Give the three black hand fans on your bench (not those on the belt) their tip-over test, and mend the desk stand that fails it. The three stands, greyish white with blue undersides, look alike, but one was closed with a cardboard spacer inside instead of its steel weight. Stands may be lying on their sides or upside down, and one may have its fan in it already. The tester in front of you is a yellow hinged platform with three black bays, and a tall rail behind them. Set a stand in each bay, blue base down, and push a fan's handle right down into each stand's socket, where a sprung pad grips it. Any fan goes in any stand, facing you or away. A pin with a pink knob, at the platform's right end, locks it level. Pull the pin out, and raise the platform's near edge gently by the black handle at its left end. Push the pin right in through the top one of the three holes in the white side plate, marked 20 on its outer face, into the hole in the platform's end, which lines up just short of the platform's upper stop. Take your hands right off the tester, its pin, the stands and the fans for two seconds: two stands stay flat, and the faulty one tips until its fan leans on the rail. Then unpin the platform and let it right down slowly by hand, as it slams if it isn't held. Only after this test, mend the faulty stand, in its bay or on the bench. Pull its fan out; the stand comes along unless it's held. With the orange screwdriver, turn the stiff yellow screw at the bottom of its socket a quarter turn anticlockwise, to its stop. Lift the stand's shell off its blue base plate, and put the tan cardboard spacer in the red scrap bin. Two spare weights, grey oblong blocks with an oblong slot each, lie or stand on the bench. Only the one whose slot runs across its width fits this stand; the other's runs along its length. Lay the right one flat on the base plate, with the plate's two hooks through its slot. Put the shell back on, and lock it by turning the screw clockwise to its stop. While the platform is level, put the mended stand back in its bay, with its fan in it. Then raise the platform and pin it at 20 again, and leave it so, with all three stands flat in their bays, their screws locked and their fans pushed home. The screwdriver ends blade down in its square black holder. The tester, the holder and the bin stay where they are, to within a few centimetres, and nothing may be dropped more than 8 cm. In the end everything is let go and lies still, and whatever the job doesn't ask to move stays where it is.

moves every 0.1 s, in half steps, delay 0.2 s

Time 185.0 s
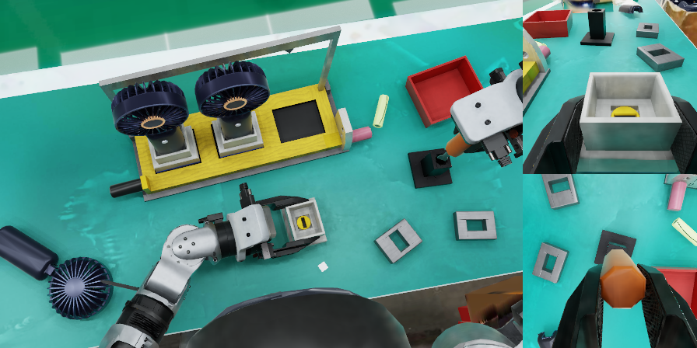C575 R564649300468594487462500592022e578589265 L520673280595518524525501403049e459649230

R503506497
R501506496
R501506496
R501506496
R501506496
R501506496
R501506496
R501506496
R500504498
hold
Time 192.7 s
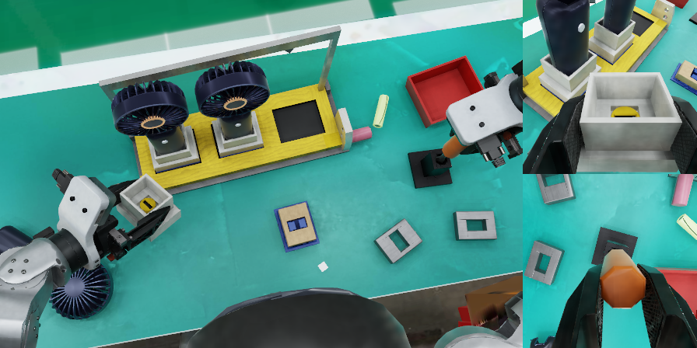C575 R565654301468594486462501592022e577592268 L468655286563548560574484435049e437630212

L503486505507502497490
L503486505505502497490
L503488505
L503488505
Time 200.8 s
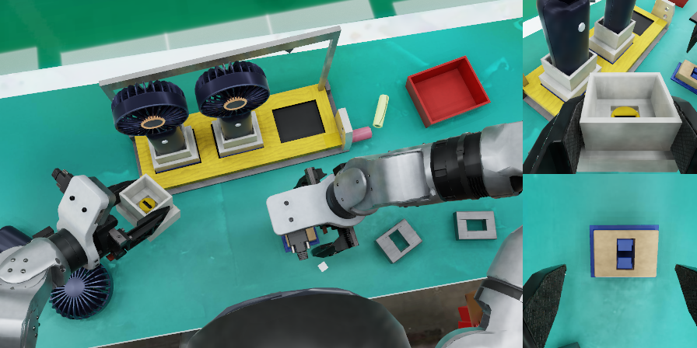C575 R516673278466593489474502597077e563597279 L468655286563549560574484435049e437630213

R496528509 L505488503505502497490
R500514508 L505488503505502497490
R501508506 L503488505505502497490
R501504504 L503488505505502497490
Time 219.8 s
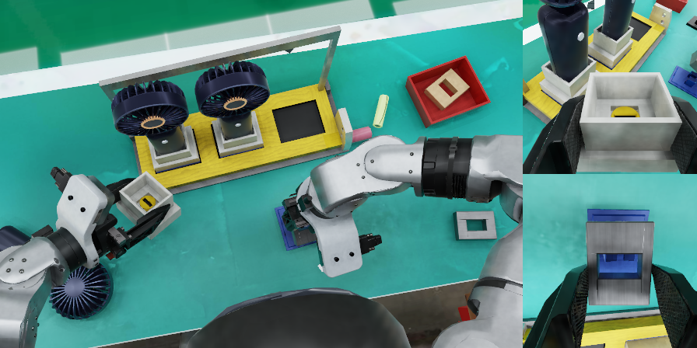C575 R516674280484598494407482469042e564609278 L468653286564547561574485434049e437630213

R492502490
R492502490497496503490
R492504488497496505490
R490506490497496505490
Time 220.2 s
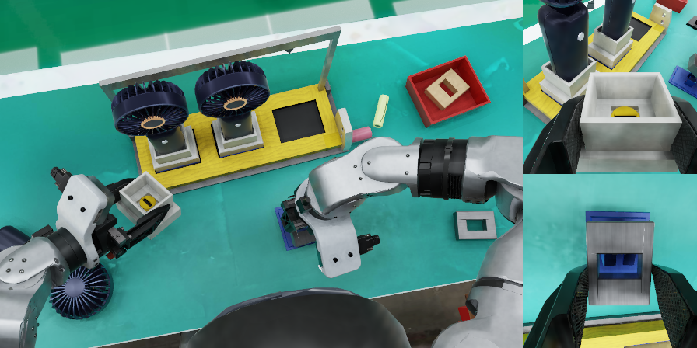C575 R516675280484598493407482468042e564610278 L468653286564547561574485434049e437630213

R488504489497496503490
R487502495
R483500494
R482500496
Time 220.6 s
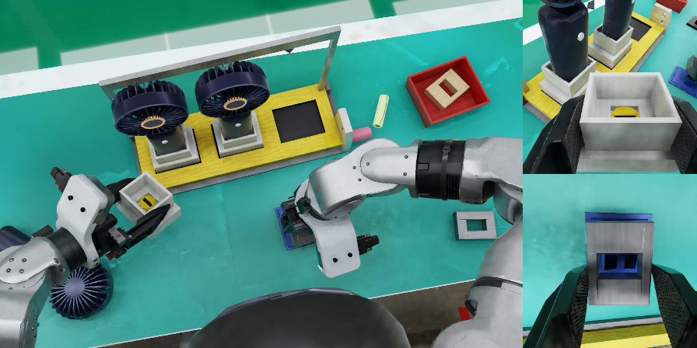C575 R516676280483598493407482467042e563611278 L468653286564547561574485434049e437630213

R482498496
R484498497494498499490
R484500497489498495490
R485502493480500489490
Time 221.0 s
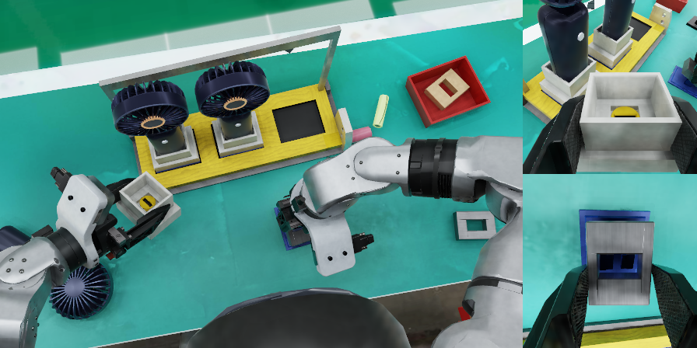C575 R514677280484598493407482467042e561612279 L468653286564547561574485434049e437630213

R490504490475502484490
R494506490472504479490
R496506489472502479490
R496506489473502482490
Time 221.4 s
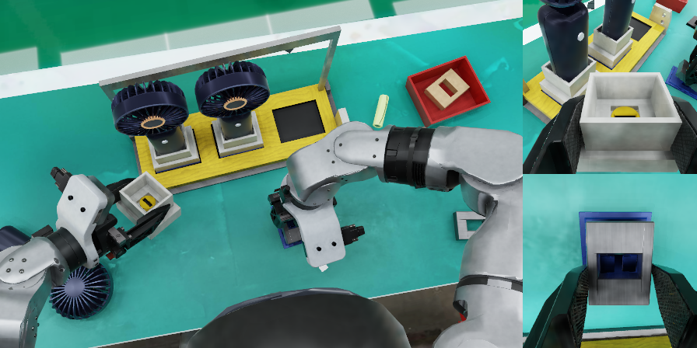C575 R513679281492598484406488469042e555612281 L468653286564547561574485434049e437630213

R498506489475502484490
R499508487480500489490
R501508488485500493490
R499506485491500496490
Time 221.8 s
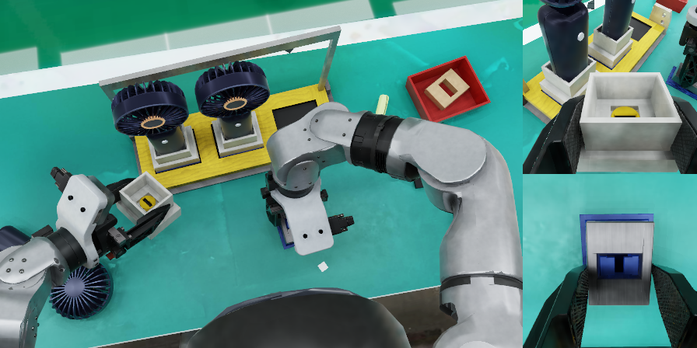C575 R513680281503596472404495472042e547614282 L468653286564547561574485434049e437630213

R499506485494500499490
R499504485
R499504485
R499504487
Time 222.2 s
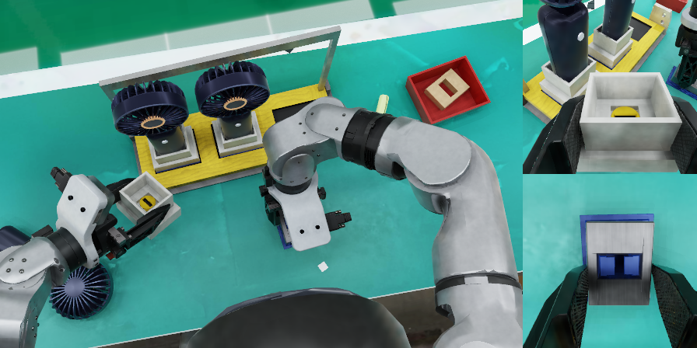C575 R513681281505595469404496473042e545615282 L468653286564547561574485434049e437630213

R499504487
R499504487
R499504485
R499504485
R499504487
R499504487
R499504487
R499504487
R499504487494498501523
R499504485494498501523
R497504485496498501519
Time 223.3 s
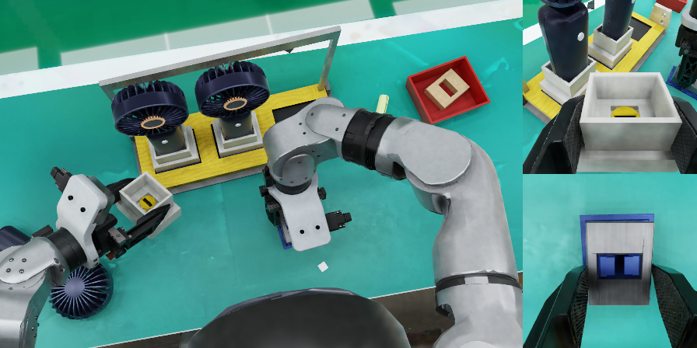C575 R513681281505595469404497473043e545615282 L468653286564547561574485434049e437630213

R492498488
R494498490
R495498493
R495498493
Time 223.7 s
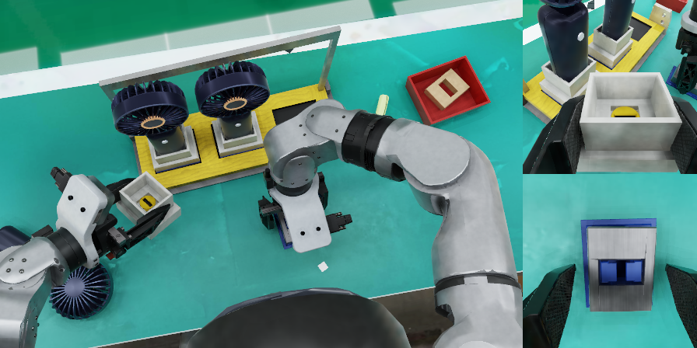C575 R514681280506595468404497473063e545615282 L468653286564547561574485434049e437630213

R494482501
R494466507500500502500
R492454510
R488450510499500504500
R489456504494524509500
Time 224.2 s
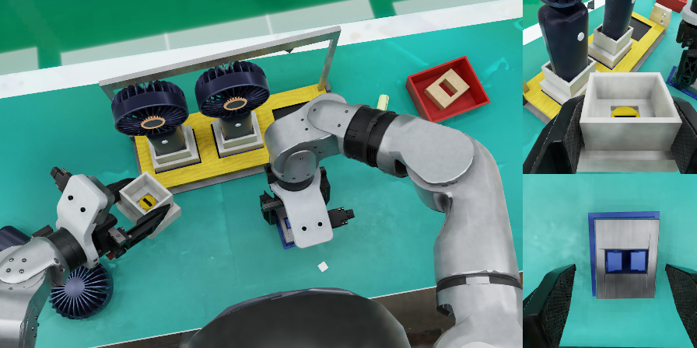C575 R515679282507595469404498473063e545613282 L468653286564547561574485434049e437630213

R496462501487546512500
R504466499481570514500
R507468497478578516500
R515466499476584515500
